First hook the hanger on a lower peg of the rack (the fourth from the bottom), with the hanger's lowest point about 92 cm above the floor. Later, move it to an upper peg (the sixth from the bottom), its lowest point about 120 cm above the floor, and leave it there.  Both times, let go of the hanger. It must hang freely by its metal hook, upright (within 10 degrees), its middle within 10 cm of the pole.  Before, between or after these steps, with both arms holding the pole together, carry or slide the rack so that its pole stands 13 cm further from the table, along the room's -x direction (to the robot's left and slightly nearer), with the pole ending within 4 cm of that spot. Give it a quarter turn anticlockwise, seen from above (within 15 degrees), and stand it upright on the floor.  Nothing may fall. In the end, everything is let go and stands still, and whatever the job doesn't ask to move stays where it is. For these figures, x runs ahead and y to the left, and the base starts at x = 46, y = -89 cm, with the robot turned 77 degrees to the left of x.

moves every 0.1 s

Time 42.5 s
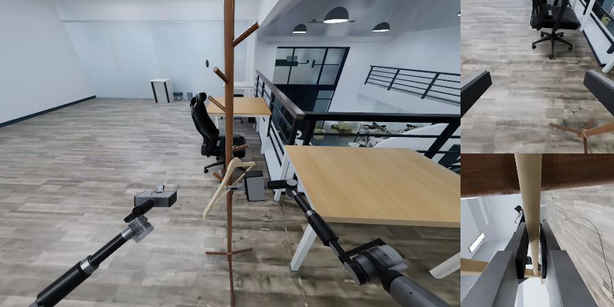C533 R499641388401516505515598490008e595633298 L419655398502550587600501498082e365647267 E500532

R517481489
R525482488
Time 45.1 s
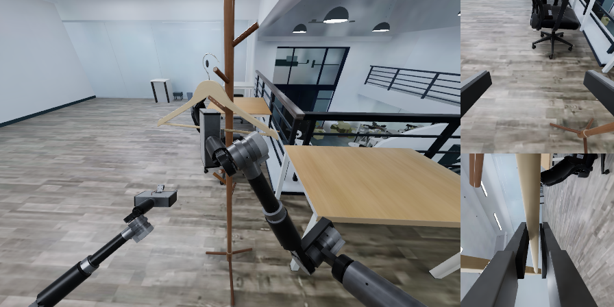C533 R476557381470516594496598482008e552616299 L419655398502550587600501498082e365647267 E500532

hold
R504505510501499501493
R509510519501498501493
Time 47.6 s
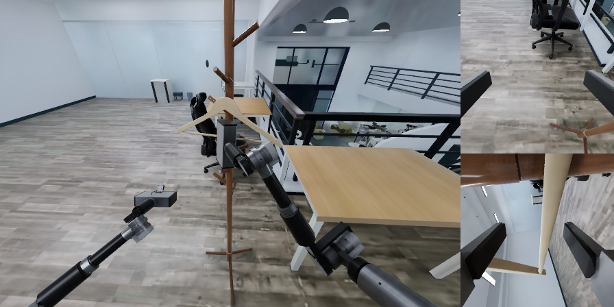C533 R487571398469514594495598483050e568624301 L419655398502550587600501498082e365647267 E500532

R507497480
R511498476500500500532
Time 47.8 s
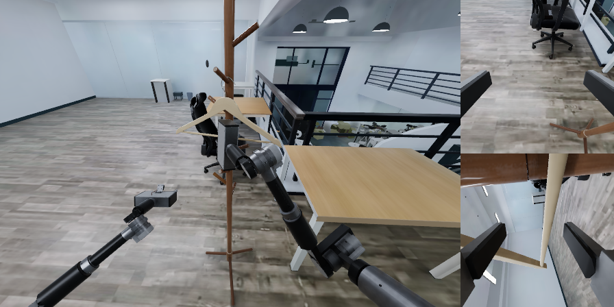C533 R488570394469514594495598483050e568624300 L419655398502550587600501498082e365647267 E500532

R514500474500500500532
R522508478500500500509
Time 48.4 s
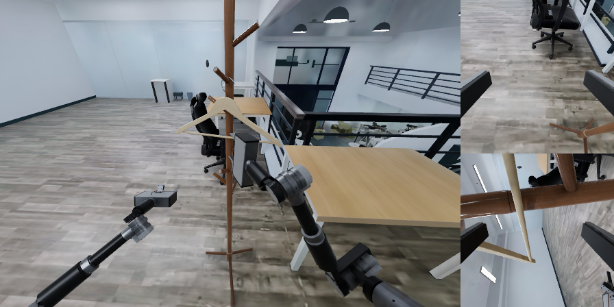C533 R503577382469514594495598483082e580635293 L419655398502550587600501498082e365647267 E500532

R505504500e509501501
hold
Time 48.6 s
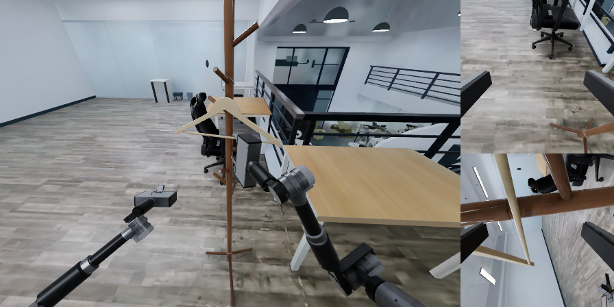C533 R504578382469515594495598483082e581635294 L419655398502550587600501498082e365647267 E500532

hold
hold
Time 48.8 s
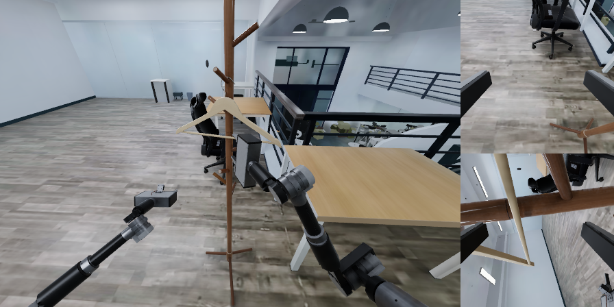C533 R504578382469515594495598483082e581635294 L419655398502550587600501498082e365647267 E500532

hold
hold
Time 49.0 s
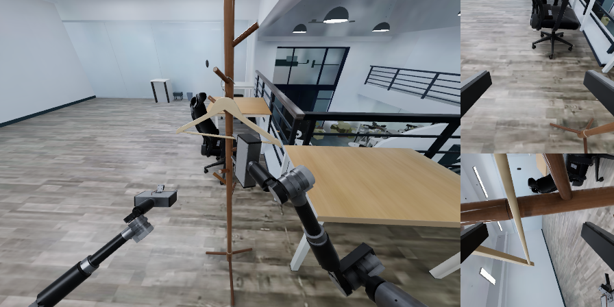C533 R504578382469515594495598483082e581635294 L419655398502550587600501498082e365647267 E500532

hold
hold
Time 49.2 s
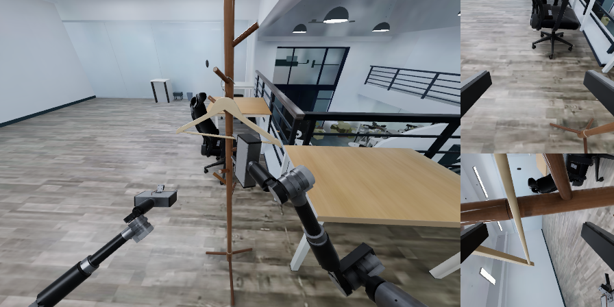C533 R504578382469515594495598483082e581635294 L419655398502550587600501498082e365647267 E500532

hold
hold
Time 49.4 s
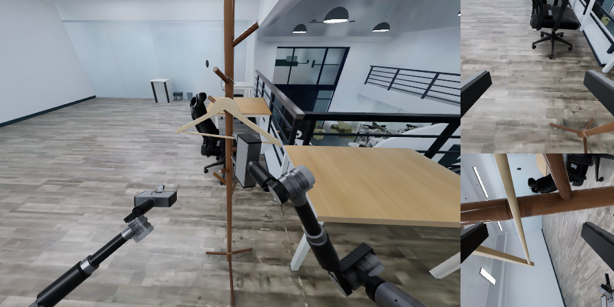C533 R504578382469515594495598483082e581635294 L419655398502550587600501498082e365647267 E500532

hold
hold
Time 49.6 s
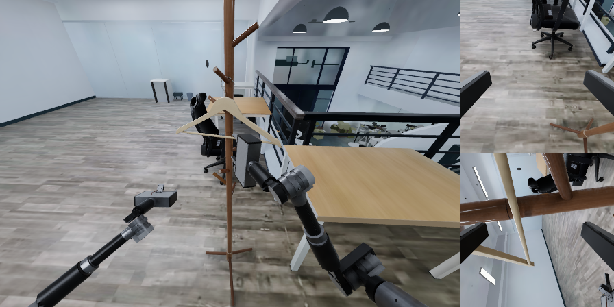C533 R504578382469515594495598483082e581635294 L419655398502550587600501498082e365647267 E500532

hold
hold
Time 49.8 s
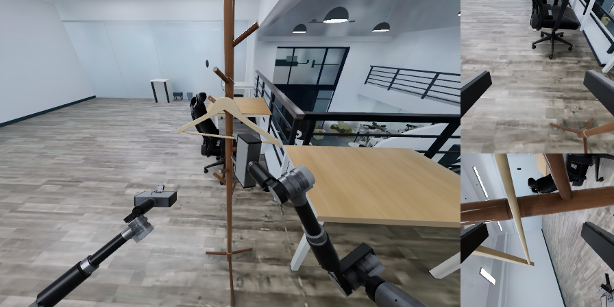C533 R504578382469515594495598483082e581635294 L419655398502550587600501498082e365647267 E500532

done
